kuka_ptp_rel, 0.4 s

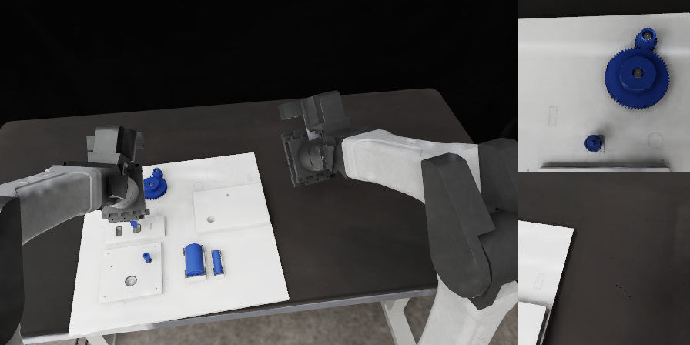R joints 12 99 65 -11 0 0, 428 -159 90, 69 15 -71, 21 -98 -1, 31. L joints -13 101 64 -17 -11 -11, 400 181 56, 59 5 -80, 3 -100 -4, 9. Camera -117 0 707, 68 -9 -73, -14 -99 -1

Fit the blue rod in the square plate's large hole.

R: PTP_REL {A1 -5.27, A2 2.46, A3 3.40, A4 -1.10, A5 -0.33, A6 -0.20}
R: GRIP(30.9)
L: PTP_REL {A1 0.02, A2 0.17, A3 -0.33, A4 0.53, A5 0.01, A6 0.02}
L: GRIP(0.0)
